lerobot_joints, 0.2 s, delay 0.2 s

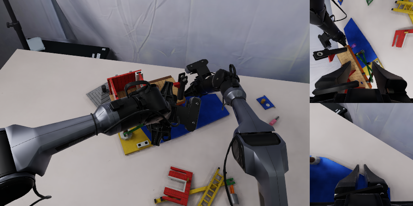R joints 13 153 -130 25 42 -41, 610 -103 35, 48 37 -79, 62 -79 0, 11. L joints -49 113 -95 21 55 38, 364 -26 182, 50 -10 -86, -86 8 -51, 58. Camera -16 -55 734, 60 10 -79, 16 -99 0
{"right_j1.pos": 12.9, "right_j2.pos": 153.3, "right_j3.pos": -130.4, "right_j4.pos": 25.2, "right_j5.pos": 41.6, "right_j6.pos": -40.8, "right_grip.pos": 11, "left_j1.pos": -48.9, "left_j2.pos": 113.2, "left_j3.pos": -95.1, "left_j4.pos": 20.9, "left_j5.pos": 55.0, "left_j6.pos": 38.1, "left_grip.pos": 58}

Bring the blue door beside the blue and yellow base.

{"right_j1.pos": 12.9, "right_j2.pos": 153.3, "right_j3.pos": -130.4, "right_j4.pos": 25.2, "right_j5.pos": 41.6, "right_j6.pos": -40.8, "right_grip.pos": 12, "left_j1.pos": -50.8, "left_j2.pos": 115.5, "left_j3.pos": -91.4, "left_j4.pos": 25.2, "left_j5.pos": 57.2, "left_j6.pos": 50.8, "left_grip.pos": 58}
